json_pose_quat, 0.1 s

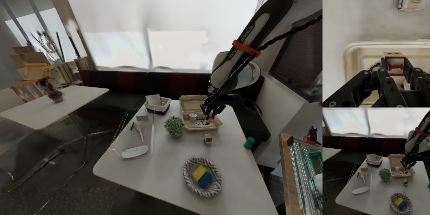R 440 -135 105, 0 4 -100, 75 66 3, 28. Camera 334 401 518, 56 -62 -56, -77 -63 -7
{"arm": {"position": [0.440, -0.135, 0.105], "rotation": [0.010, -0.413, -0.910, -0.018], "gripper": 0.028}}

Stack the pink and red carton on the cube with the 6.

{"arm": {"position": [0.412, -0.060, 0.132], "rotation": [0.054, -0.420, -0.905, -0.026], "gripper": 0.000}}
